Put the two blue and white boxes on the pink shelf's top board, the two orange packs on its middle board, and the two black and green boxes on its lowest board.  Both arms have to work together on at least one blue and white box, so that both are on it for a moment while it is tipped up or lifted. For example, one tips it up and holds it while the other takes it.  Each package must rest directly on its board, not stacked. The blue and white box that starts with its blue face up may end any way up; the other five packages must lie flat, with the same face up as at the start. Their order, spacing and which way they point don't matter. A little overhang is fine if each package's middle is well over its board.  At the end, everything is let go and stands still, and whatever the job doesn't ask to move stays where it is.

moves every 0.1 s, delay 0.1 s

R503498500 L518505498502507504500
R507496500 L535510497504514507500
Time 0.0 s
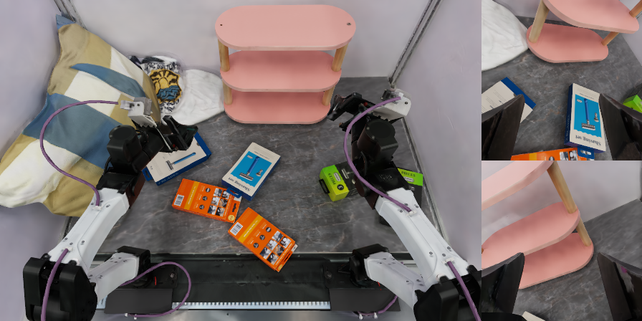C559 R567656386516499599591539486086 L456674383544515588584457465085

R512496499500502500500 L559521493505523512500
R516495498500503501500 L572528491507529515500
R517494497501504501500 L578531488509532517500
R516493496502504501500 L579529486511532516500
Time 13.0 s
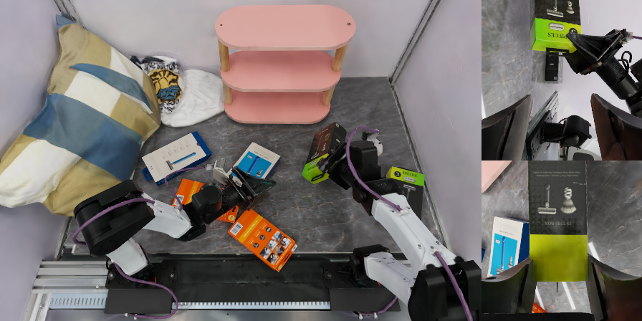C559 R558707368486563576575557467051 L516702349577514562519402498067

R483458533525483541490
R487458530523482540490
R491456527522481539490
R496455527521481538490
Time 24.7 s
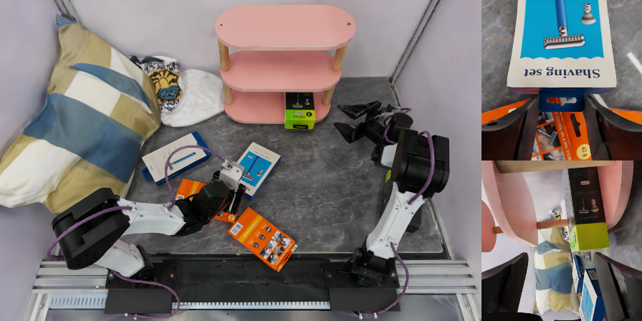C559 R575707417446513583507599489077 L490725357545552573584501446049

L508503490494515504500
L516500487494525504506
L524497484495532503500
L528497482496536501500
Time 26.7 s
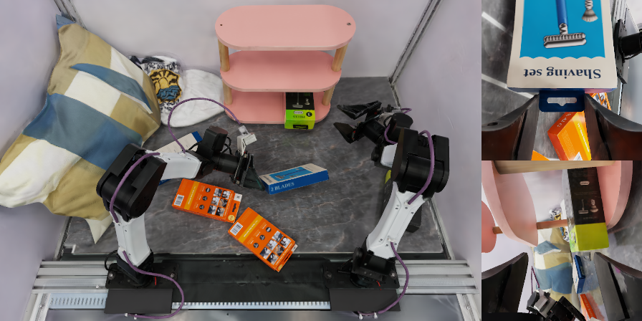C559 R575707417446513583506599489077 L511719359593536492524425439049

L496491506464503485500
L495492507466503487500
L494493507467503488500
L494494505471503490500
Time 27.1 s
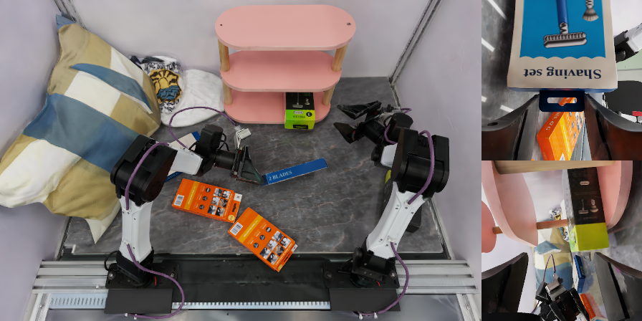C559 R575707417446513583506599489077 L511719363597522486516407466049

L494496504475503492500
L494497502480504494500
L493499501483504495500
L493500499488504496514
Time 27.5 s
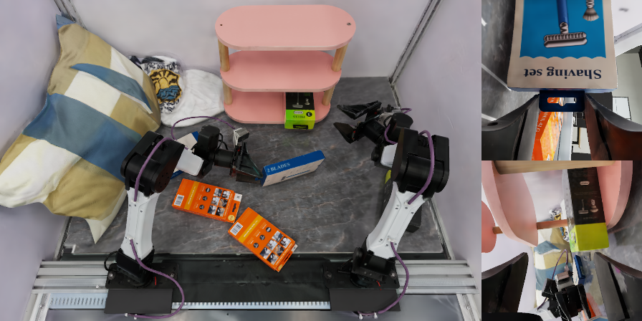C559 R575707417446513583506599489077 L510719366598513484510401486049

L492501497492504497512
L492501495494504498521
L491502493495505499510
L480502495496505499508
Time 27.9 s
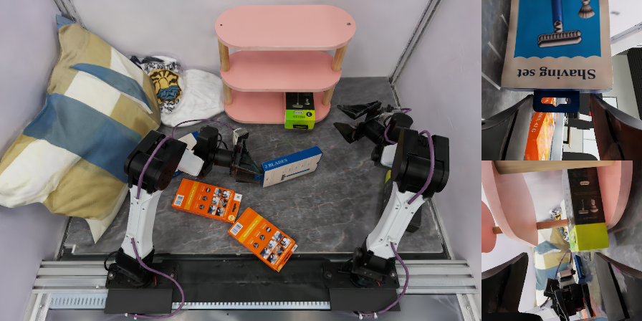C559 R575707417446513583506599489077 L510719367598510483508401492067

L469502497496505500500
R500499499 L464497500500503500500
R500498499499501501500 L465490501505501500500
R500494499 L472473499518499499500
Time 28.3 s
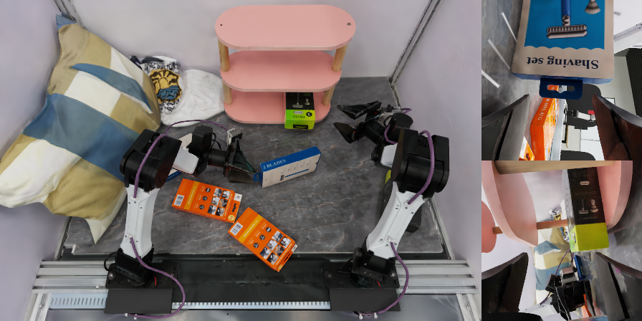C559 R575707417446513583506599488077 L504721369598511484511401493071

R499490499 L477463497528497500500
R499485499 L482461494533497502500
R500480499 L486466493535495505500
R500474499 L492476493534495509500
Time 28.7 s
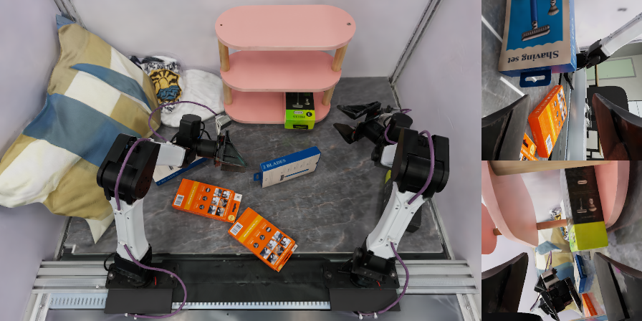C559 R575707416446515583505599486077 L499708371599514492511407465071

R500471500 L494485492532495512500
R500471499 L499491493531497514500
R500472499 L504494491531499516500
R500474499 L508498492532501518500
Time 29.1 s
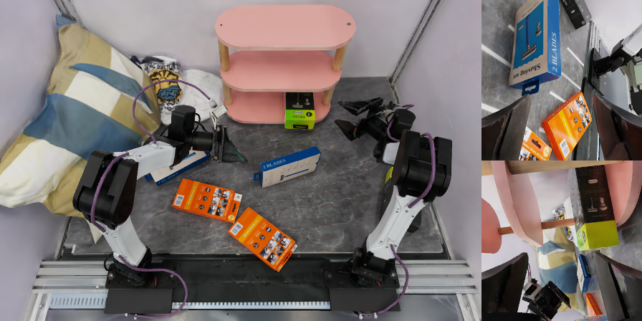C559 R575702417446514583505599487077 L498698371597523505520427435071

R500473499 L509497496533502519500
R500473499 L511498500535503520500
R500474499 L512501502535505521500
R500474498 L514508503533507522500
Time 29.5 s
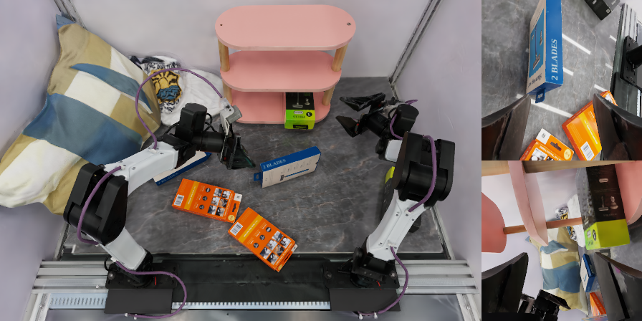C559 R575697417446514583505599486077 L503695369593536512528457414071

R500475498 L514513505532508523500
R500477498 L512517504526508520500
R499479498502500499500 L510521502521508517500
R499483498 L504522502512506513500
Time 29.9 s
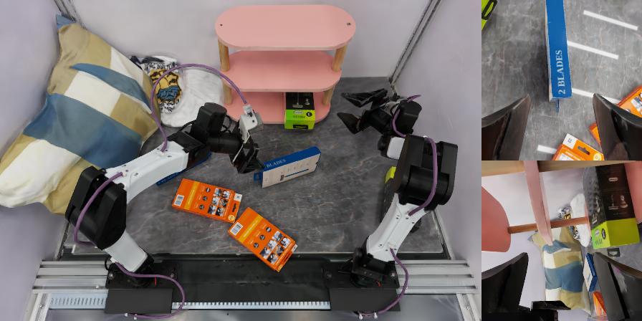C559 R575693417446514583505599486077 L510694369587547518525491404071

R499486498 L499521502505504509500
R499487498 L497515502501502506500
R499487498503500499500 L498510501500501503500
R500487499503500499500 L499509500
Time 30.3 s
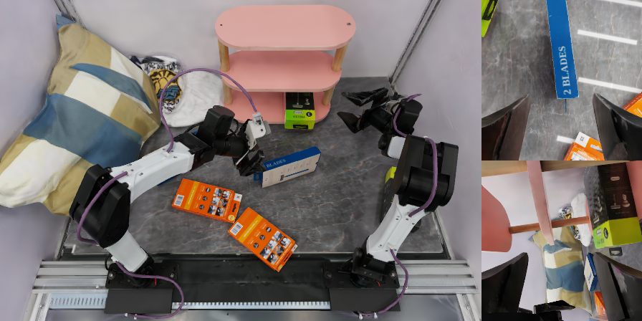C559 R575692417446514583505599486077 L511697370583552520522501403071

R500491499 L499509500498501502500
R500497500 L499508499498501502500
L500507499
R500502500 L500502499
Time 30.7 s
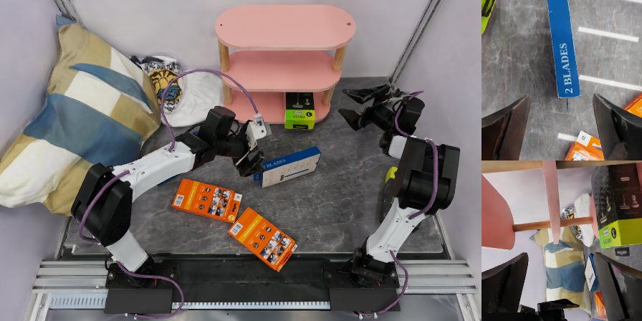C559 R574689417446513584506599489077 L510699370582554519522501402071

R500502500
R500502500 L500498499
hold
R500502500
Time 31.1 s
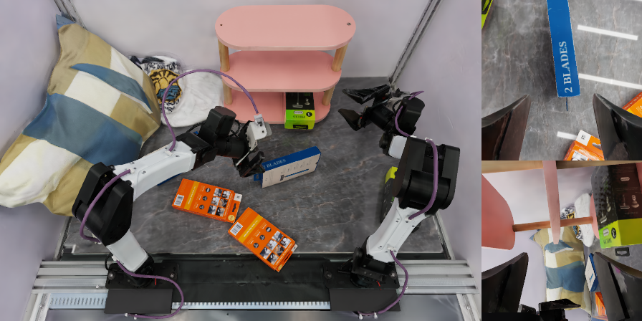C559 R574689417446513584506599489077 L510700370582554519522501402071

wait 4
L507498501500493498500
L514497502501485497500
L516509501502486496500
L515521500502490497500
L509532505502493497500
L507537509502494498500
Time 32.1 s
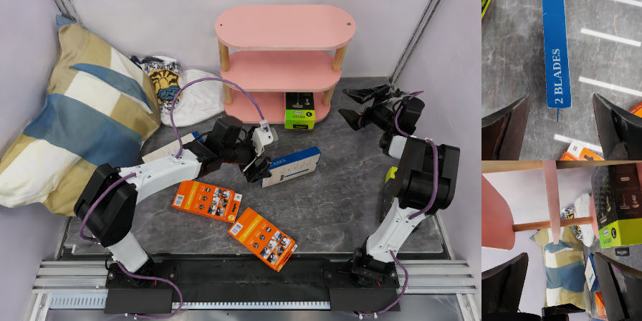C559 R574689417446513584506599489077 L514703368581553524528501404071

L507544507501495499490
L506546504500496500490
L505534503500497500478
L503522503500497499485
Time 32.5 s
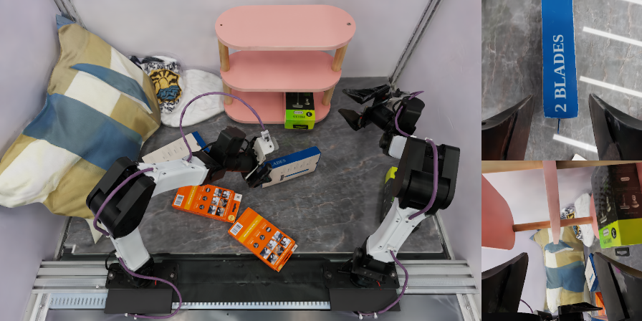C559 R574689417446513584506599489077 L515716369580554525530501405060

L502511503501497499470
L501507502501497499480
L500508501500497500473
L499510500499497500485
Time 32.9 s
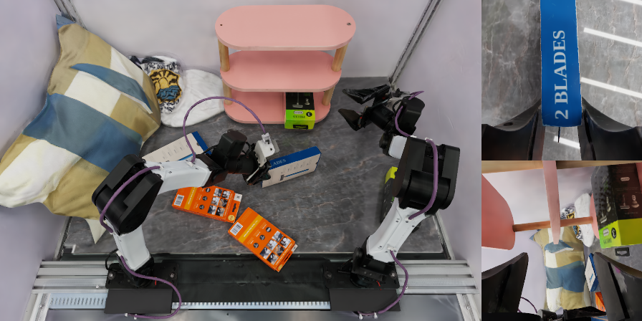C559 R574689417446513584506599489077 L516718370581553526530501405030

L499511499499497501486
L499512499499497501489
L498509498498497501484
L497506497497497502485
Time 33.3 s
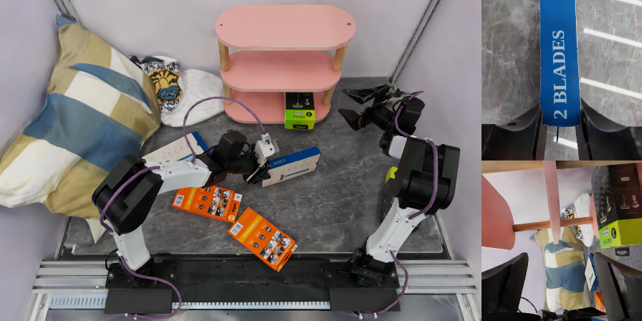C559 R574689417446513584506599489077 L516718370581553526530501405027

L498493497496496500474
L499480497495495498474
L495457500490490489474
L492435505487486480490
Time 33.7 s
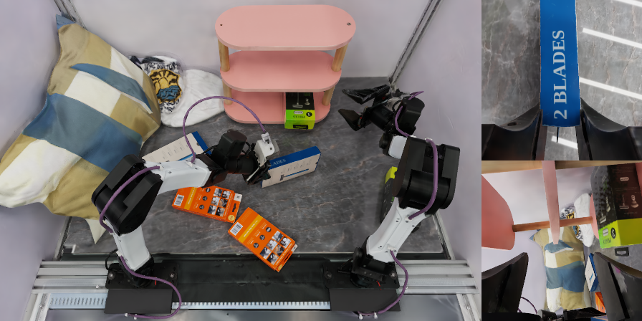C559 R574689417446513583506599489077 L516718369581553526531498405027

L489416509486483473490
L487405512487482469490
L487405508486483469490
L489408503485485470490
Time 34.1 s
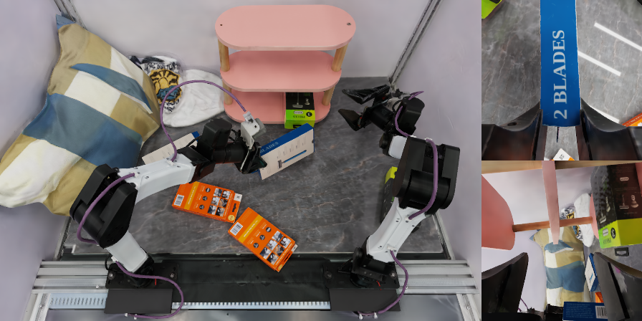C559 R574689417446513583506599489077 L511699371585542533545480413027

L491408503484486470490
L492405504484486470490
L492402507484486470490
L491401508483486471490
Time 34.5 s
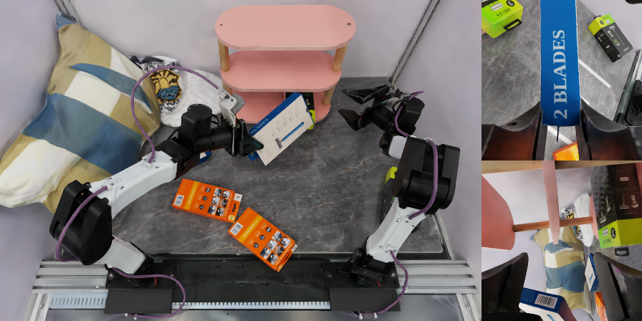C559 R574689417446513583506599489077 L508677373587526542549456425027

L490403511482486471490
L488405514480485471490
L487409520479483471490
L486412526477482471490
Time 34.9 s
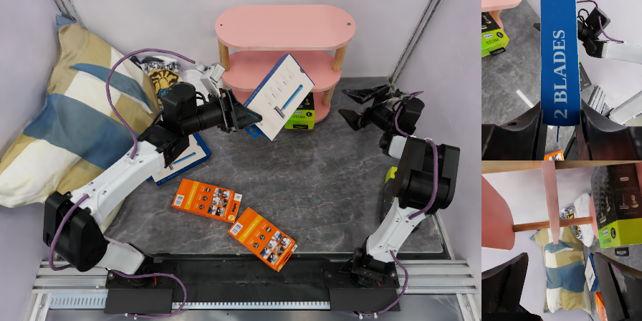C559 R574689417446513583506599489077 L506652377586513549544433441027

L486418536476481471490
L487428546475480471490
L488447558472480472490
L488459566471480473490
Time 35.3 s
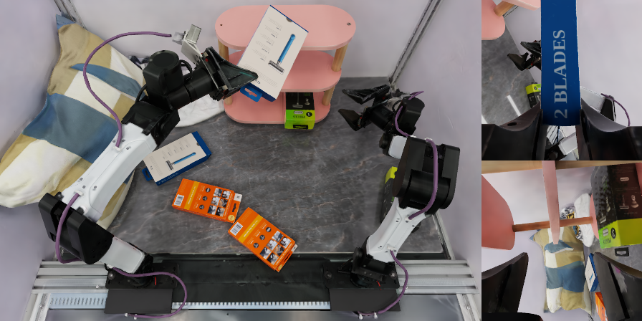C559 R575689417446513583506599489077 L504627385580502560531413461027

L489470573472480474490
L489476578474479474490
L492486570479481478490
L495493561483484481490
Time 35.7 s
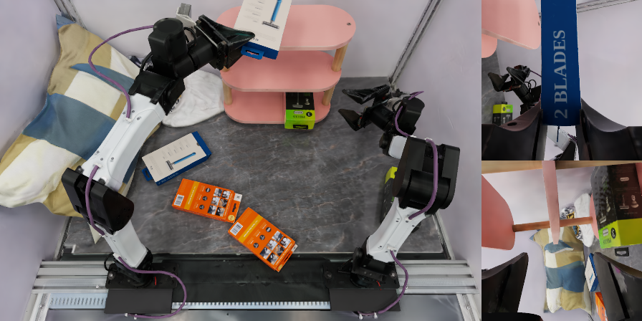C559 R575689417446513583506599489077 L502620407569504572516402490027

L495494538490488487490
L494489520495491490490
L492483508500493493490
L492476503504495494490
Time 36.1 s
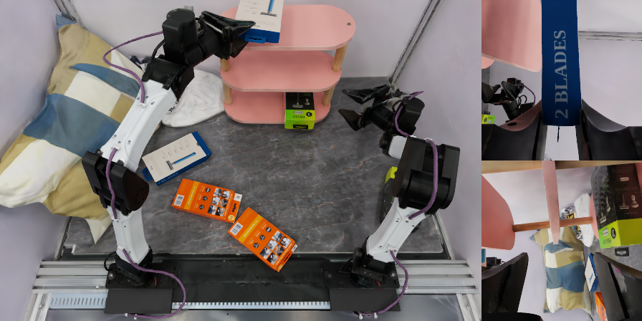C559 R575689417446513583506599489077 L503625419563510577508401507027

L493475502505496495490
L493477502505496495490
L494480502505496496490
L495487503504497497490
